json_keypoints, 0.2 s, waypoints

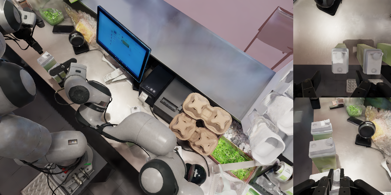R 263 582 225, 18 72 -67, 98 -22 2, 17. L 238 791 277, 0 0 -100, 0 -100 0, 71. Camera 155 -29 1106, 28 26 -92, 67 -74 0
{"right": {"points": [241.9, 495.9, 305.7, 245.0, 586.0, 224.4, 280.9, 577.9, 225.2]}, "left": {"points": [238.7, 790.4, 397.0, 238.3, 745.1, 277.0, 238.4, 836.1, 277.1]}}

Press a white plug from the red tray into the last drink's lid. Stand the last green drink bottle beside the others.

{"right": {"points": [241.8, 497.1, 295.8, 253.1, 585.8, 215.2, 272.8, 581.4, 215.6]}, "left": {"points": [238.6, 790.4, 397.0, 238.5, 745.0, 277.0, 238.4, 836.1, 277.1]}}
